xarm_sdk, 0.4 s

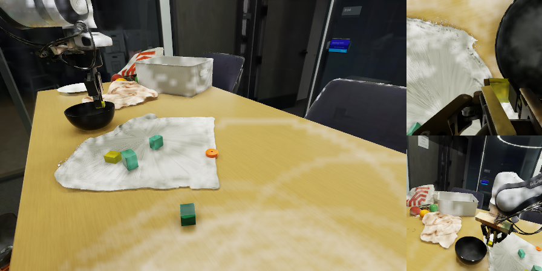R 497 343 114, 0 -1 -100, 60 80 -1, 25. Camera 161 -338 334, 71 53 -46, 59 -80 -1
arm.set_servo_cartesian([496.8, 343.4, 113.8, -179.3, 0.2, 142.9])
arm.set_gripper_position(245)

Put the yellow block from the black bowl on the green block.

arm.set_servo_cartesian([477.6, 283.0, 114.5, -179.8, 0.2, 142.4])
arm.set_gripper_position(5)
